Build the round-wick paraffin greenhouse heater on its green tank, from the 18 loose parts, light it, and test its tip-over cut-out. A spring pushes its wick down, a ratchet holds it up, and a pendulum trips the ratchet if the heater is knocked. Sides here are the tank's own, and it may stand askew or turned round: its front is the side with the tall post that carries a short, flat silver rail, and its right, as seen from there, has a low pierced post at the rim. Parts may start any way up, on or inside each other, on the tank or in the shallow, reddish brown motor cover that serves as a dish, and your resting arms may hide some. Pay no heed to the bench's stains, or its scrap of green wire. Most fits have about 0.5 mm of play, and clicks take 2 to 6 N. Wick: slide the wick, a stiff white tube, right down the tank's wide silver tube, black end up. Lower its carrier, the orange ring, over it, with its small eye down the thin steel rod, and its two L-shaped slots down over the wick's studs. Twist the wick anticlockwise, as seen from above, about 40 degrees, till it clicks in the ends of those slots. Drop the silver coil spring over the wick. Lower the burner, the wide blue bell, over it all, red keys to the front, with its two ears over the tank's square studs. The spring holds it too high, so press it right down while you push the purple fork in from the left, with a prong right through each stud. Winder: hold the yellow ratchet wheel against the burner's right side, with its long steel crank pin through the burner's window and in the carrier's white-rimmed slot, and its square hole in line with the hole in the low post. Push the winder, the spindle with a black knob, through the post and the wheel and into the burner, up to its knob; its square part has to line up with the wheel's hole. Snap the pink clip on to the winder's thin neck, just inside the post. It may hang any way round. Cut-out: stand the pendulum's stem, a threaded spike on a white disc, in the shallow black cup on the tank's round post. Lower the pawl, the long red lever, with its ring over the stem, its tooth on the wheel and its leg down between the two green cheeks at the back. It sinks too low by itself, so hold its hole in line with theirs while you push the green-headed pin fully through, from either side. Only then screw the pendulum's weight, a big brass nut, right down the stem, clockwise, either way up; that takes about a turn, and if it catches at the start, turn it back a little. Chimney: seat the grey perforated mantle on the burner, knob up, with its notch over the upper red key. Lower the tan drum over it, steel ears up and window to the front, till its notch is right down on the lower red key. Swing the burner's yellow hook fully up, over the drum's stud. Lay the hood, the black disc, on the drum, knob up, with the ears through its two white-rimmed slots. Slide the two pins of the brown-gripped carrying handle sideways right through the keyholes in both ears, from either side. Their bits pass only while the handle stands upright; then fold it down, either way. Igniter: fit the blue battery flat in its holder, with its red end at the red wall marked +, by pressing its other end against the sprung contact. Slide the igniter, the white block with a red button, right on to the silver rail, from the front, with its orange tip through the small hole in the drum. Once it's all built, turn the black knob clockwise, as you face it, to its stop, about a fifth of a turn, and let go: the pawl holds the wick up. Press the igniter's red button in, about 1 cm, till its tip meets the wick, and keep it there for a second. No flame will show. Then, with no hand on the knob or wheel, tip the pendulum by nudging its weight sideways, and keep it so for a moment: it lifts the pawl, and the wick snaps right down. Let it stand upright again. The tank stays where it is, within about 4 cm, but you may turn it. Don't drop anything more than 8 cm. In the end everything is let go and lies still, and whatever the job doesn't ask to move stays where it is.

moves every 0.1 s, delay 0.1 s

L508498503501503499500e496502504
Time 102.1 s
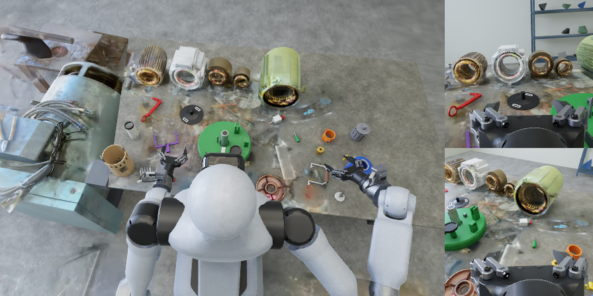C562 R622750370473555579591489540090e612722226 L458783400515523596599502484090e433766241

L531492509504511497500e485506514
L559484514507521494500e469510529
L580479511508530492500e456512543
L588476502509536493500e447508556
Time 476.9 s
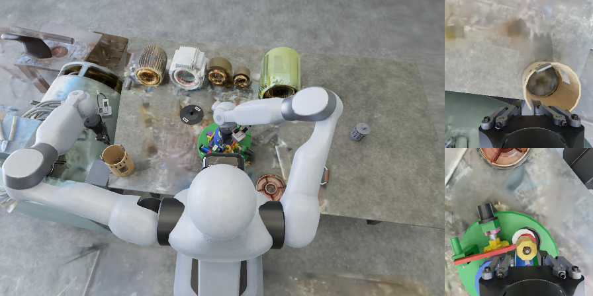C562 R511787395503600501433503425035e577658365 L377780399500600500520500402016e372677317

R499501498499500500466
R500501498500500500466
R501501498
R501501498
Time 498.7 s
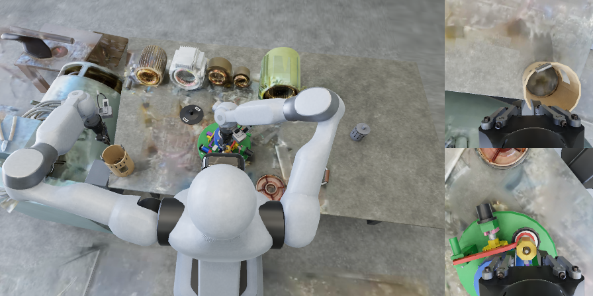C562 R511787395502600500433501426034e578658365 L377780399500600500520500402016e372677317

R498500498
R498500498
R498500498
R498500499
R498500499
R498500499
R498500499500522502490
R498500499500545502490
R499499499500550501490
R499499499500550502490e504504502
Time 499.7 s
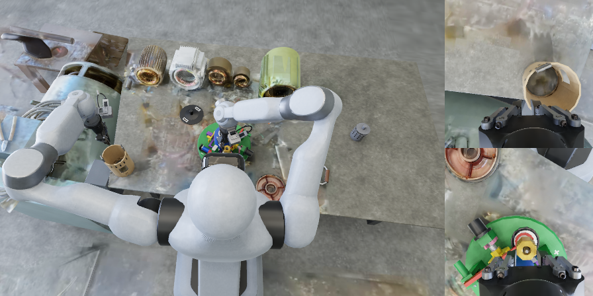C562 R510787396500600501404500471034e575655364 L377780399500600500520500402016e372677317

R498499498500550503490e514513505
R497501498500550503490
R496502499500549502490
R495503499500549503490e514519507
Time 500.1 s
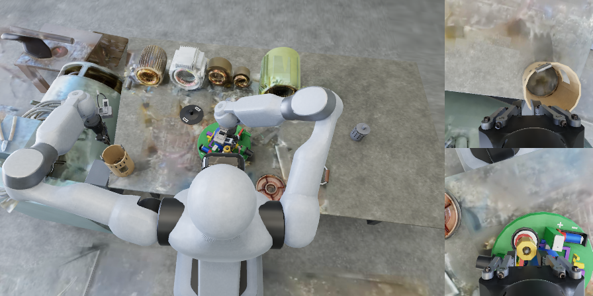C562 R510787398499600502408498538034e577657365 L377780399500600500520500402016e372677317

R495502499500550504490e517521507
R494501498500550504490
R494500499500549503490
R494499500500549504490
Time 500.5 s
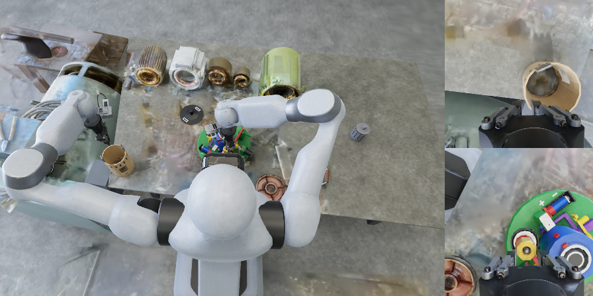C562 R511787400498600504460496592035e581662366 L377780399500600500520500402016e372677317

R501500502501532500490e462462486
R507499504501518499490e479480491
R507498503501503498490
R504499502
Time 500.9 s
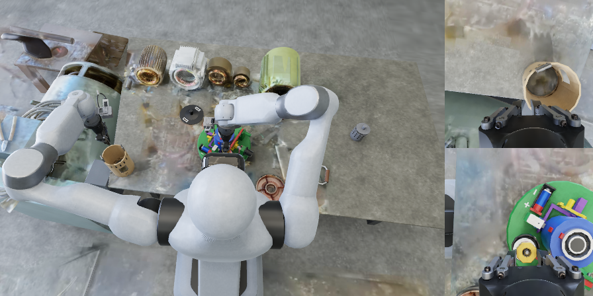C562 R510787400497600505494495600035e570652363 L377780399500600500520500402016e372677317

R500500500
hold
hold
hold
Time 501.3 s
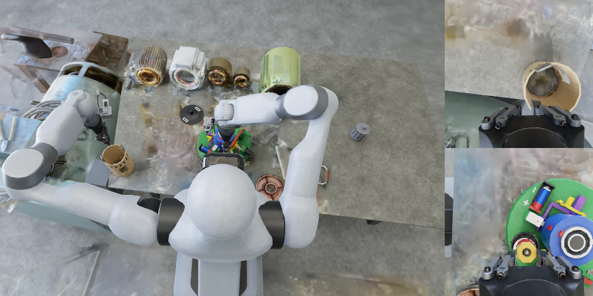C562 R511787401498600505494495600035e569651362 L377780399500600500520500402016e372677317

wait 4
R501500500500480499490
R501500500500460499490
R502500499499455498490
R503502499499456497490
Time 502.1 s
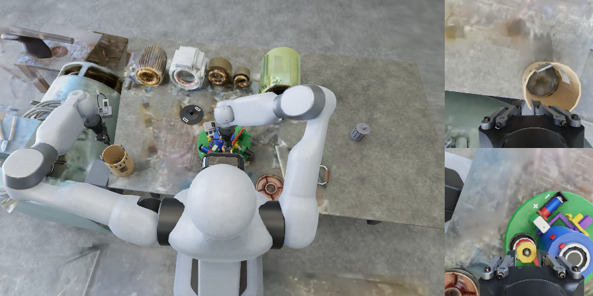C562 R509787400496600504456494590035e567649362 L377780399500600500520500402016e372677317

R503502500500456497490e505506504
R502501500500456498490e514510506
R499501499499456499490
R497501498499455499490
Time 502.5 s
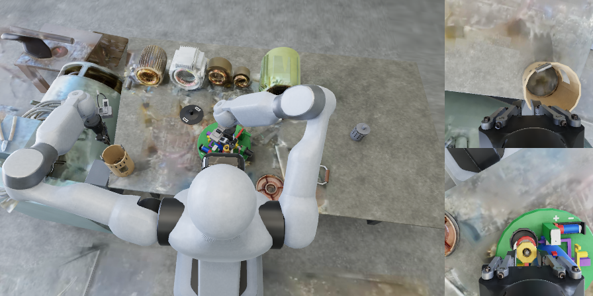C562 R509787398499600502409498541035e568650362 L377780399500600500520500402016e372677317

R497500498500455499490e515511506
R497499498500456499490e523517508
R497499498499476500490
R497501499499495501490
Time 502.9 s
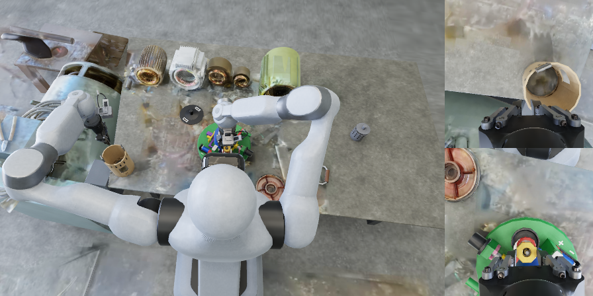C562 R510787396501600501402501479035e572653363 L377780399500600500520500402016e372677317

R498503501
R498504502
R500500500
R500500500500500500490
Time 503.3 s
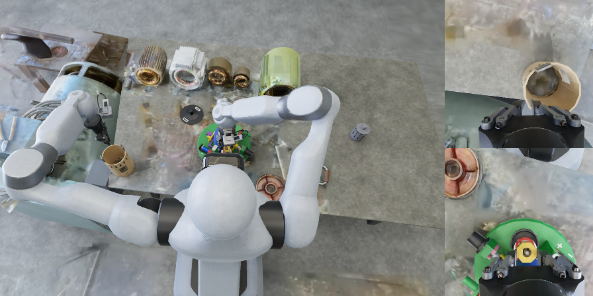C562 R510787396501600501403501476034e573654364 L377780399500600500520500402016e372677317

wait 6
R500499500
R500498500
R500498500496500500490e513515507
R501497500492500500490e516523510
R499499503490501502490
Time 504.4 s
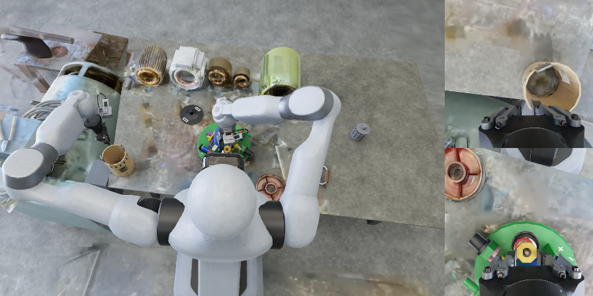C562 R510787394502600496403501475034e575657365 L377780399500600500520500402016e372677317

R499499504490501501490
R501500505491501500490
R501501505491501500490e508528511
R501500504495501500490e511524509
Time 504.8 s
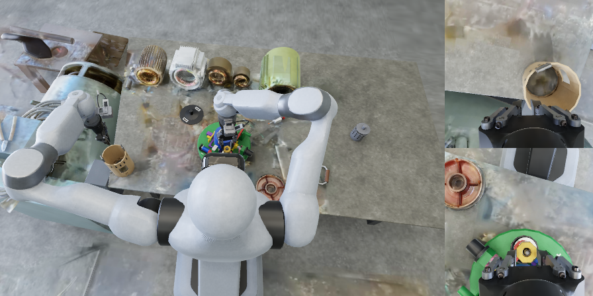C562 R511786394502598479403497475034e576664368 L377780399500600500520500402016e372677317

R497500503
R498499501
R499499502
R499499502
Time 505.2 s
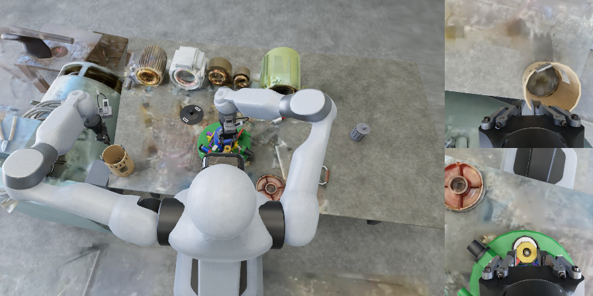C562 R510786395500598478403495476034e578669370 L377780399500600500520500402016e372677317

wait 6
R500501501
R499501501
R499502500e509515504
R500503500e511519504
R499503499
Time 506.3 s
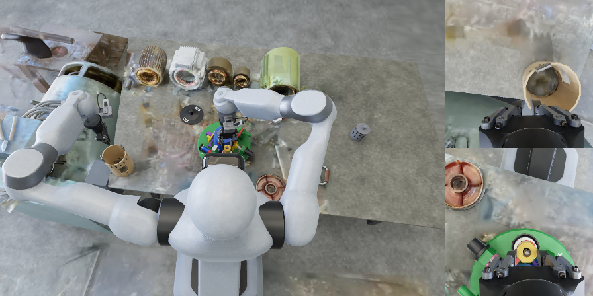C562 R510787396501598478403495476034e580671371 L377780399500600500520500402016e372677317

R499502500
hold
Re503505501
R500500500
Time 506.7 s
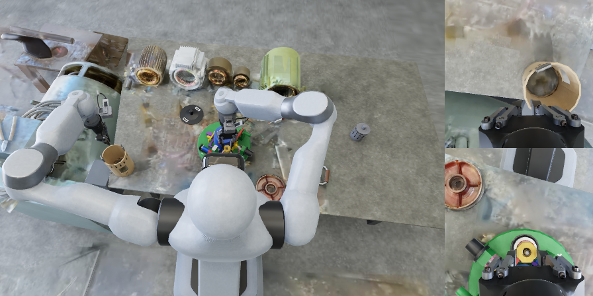C562 R510787396500598478403495476034e581673371 L377780399500600500520500402016e372677317

hold
hold
hold
R500500500500500500514
R500500500500500500513
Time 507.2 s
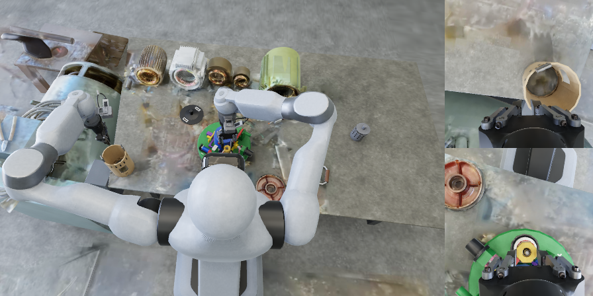C562 R510787396500598478403495476035e581674371 L377780399500600500520500402016e372677317

R500500500500500500511
hold
hold
hold
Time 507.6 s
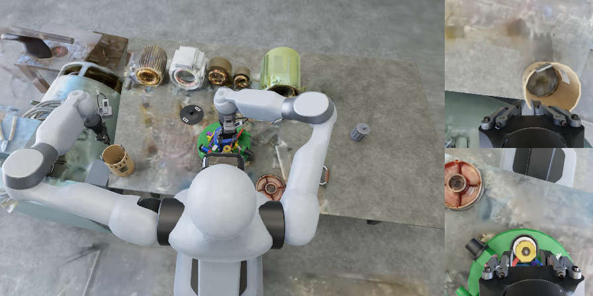C562 R510787396500598478403495476046e582674371 L377780399500600500520500402016e372677317

hold
R501502500505500500500
R501503501511500501500
R499502497512499501500
R499501496512499501500
R499500496507499501500e509501497
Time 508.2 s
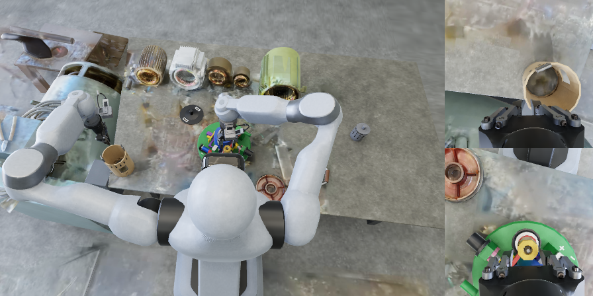C562 R510789397500600494403498477046e585673370 L377780399500600500520500402016e372677317

R499499495e505504499
R499500498
hold
hold
